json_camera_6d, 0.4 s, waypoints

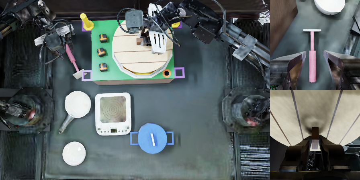R 29 -172 648, -47 14 87, 6 99 -12, 14. L -287 -149 790, 19 64 75, -89 43 -15, 35. Camera 851, -1 -11 -99
{"right": {"position": [0.029, -0.172, 0.648], "rotation": [0.881, 0.010, 0.474, 0.056, 0.991, -0.124], "gripper": 0.014}, "left": {"position": [-0.287, -0.149, 0.790], "rotation": [0.418, 0.637, -0.647, -0.889, 0.434, -0.148], "gripper": 0.035}}

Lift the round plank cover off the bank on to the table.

{"right": {"position": [0.061, -0.151, 0.545], "rotation": [0.842, -0.188, 0.506, 0.280, 0.954, -0.112], "gripper": 0.000}, "left": {"position": [-0.287, -0.149, 0.790], "rotation": [0.418, 0.636, -0.648, -0.889, 0.433, -0.148], "gripper": 0.037}}
